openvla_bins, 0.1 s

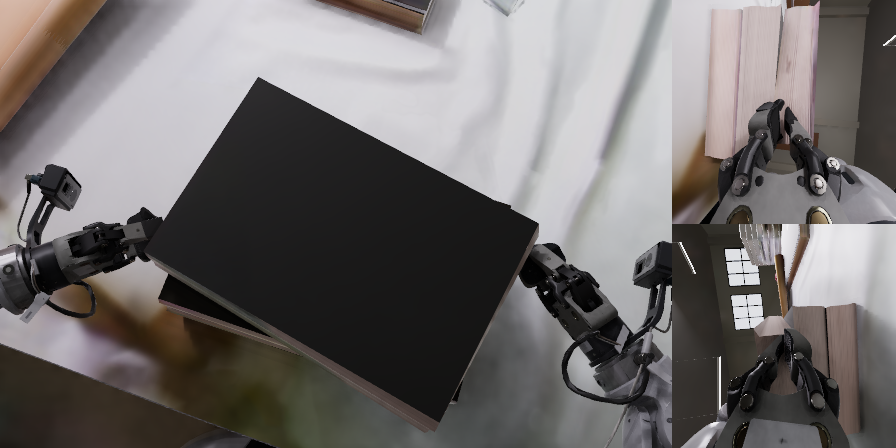R 242 33 753, -52 -78 34, 7 35 93, 0. L -221 5 762, 91 -35 22, 11 -30 -95, 0. Camera 877, 0 -25 -97

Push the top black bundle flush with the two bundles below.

128 125 127 128 128 127 0 128 130 126 128 128 128 0
